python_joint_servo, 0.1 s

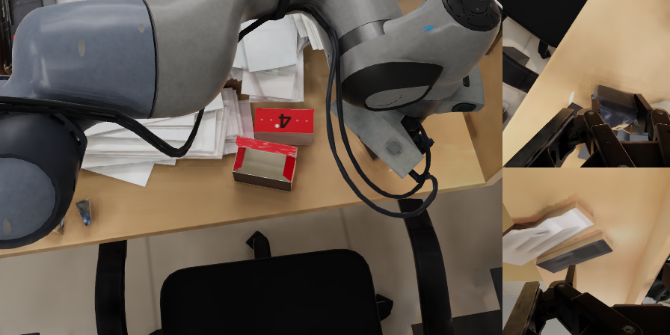R joints -2 -64 -8 -159 -5 127 -6, 353 -506 403, 51 -1 -86, -1 100 -2, 87. L joints -39 65 -47 -65 44 106 -30, 293 -212 36, -5 13 -99, 81 59 4, 40. Camera 6 -11 861, 32 0 -95, -13 -99 -5
right.servo_j([-0.028, -1.110, -0.143, -2.770, -0.084, 2.208, -0.113])
right.gripper.move(0.087)
left.servo_j([-0.678, 1.139, -0.813, -1.136, 0.766, 1.845, -0.527])
left.gripper.move(0.040)

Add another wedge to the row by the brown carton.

right.gripper.move(0.088)
left.servo_j([-0.551, 0.988, -0.886, -1.329, 0.733, 1.836, -0.525])
left.gripper.move(0.000)
